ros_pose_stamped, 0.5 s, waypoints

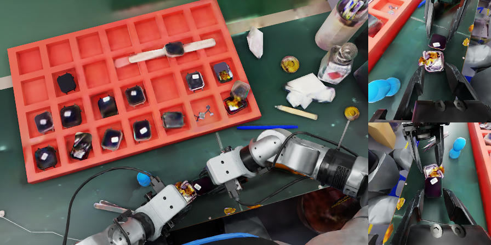R 168 -54 24, -14 74 -66, 99 16 -2, 35. L 151 10 15, 29 -69 -67, -92 -40 2, 38. Camera 102 14 716, 29 -8 -96, -26 -97 0
right_pose: {position: {x: 0.1684, y: -0.0542, z: 0.0244}, orientation: {x: -0.593, y: -0.690, z: -0.260, w: 0.322}}
right_gripper: {position: 0.0346}
left_pose: {position: {x: 0.1513, y: 0.0104, z: 0.0145}, orientation: {x: 0.764, y: -0.499, z: 0.337, w: 0.231}}
left_gripper: {position: 0.0377}

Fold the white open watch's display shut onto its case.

right_pose: {position: {x: 0.1697, y: -0.0498, z: 0.0439}, orientation: {x: -0.590, y: -0.688, z: -0.265, w: 0.328}}
right_gripper: {position: 0.0319}
left_pose: {position: {x: 0.1520, y: 0.0131, z: 0.0127}, orientation: {x: 0.768, y: -0.500, z: 0.333, w: 0.224}}
left_gripper: {position: 0.0278}
